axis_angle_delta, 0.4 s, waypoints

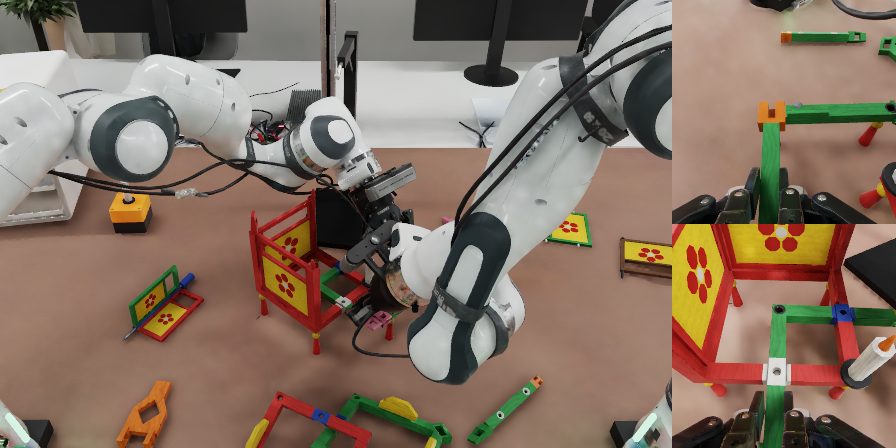R 249 -47 81, 45 42 -79, 74 -67 6, 16. L 395 -147 76, -51 -49 -70, -68 73 -2, 16. Camera -502 0 817, 81 -1 -59, 0 -100 1

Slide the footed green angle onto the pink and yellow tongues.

right position: 0.0 0.0 0.0; gripper: 0.0
left position: -0.6 0.6 0.4; rotation: 0.01 0.98 -0.18 0.5; gripper: 0.0
